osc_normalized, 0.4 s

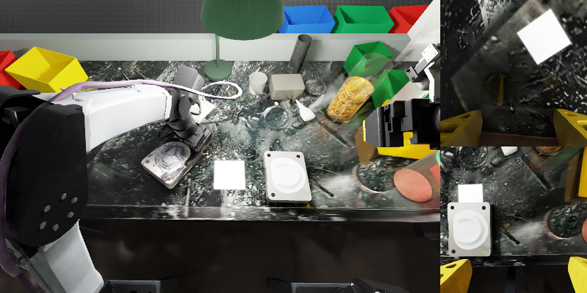R 272 -288 260, 44 0 -90, 0 -100 0, 75. L 405 96 31, 26 -9 -96, -54 -84 -6, 57. Camera 70 8 559, 50 1 -87, 1 -100 -1

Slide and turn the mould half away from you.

[0.000, 0.000, 0.000, 0.000, 0.000, 0.000, -0.62, -0.203, 0.036, -0.006, 0.072, -0.021, -0.309, -0.19]
